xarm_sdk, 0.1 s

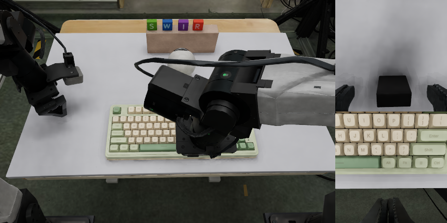R 157 -38 101, 21 0 -98, 0 -100 0, 0. L 315 316 32, 4 -12 -99, -87 -50 2, 68. Camera -47 36 550, 54 -2 -84, -2 -100 1
right.set_servo_cartesian([157.4, -37.7, 101.1, 179.8, -12.0, 0.1])
right.set_gripper_position(0)
left.set_servo_cartesian([314.9, 316.0, 31.6, 178.6, -7.3, -59.9])
left.set_gripper_position(711)

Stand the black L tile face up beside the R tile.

right.set_servo_cartesian([157.3, -37.9, 101.1, 179.8, -11.9, 0.1])
left.set_servo_cartesian([327.4, 309.6, 48.2, 182.6, -25.0, -64.0])
left.set_gripper_position(717)
